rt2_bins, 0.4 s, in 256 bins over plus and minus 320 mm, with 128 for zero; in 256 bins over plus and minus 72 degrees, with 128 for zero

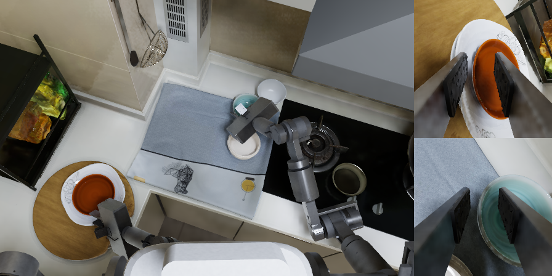R 629 -115 74, 62 28 -73, 62 -74 24, 28. L 246 354 95, 38 70 -61, 72 19 67, 25. Camera 12 32 1244, 40 -3 -92, -2 -100 2

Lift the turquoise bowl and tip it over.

0 130 126 120 128 128 128 178 128 128 128 128 128 128 187
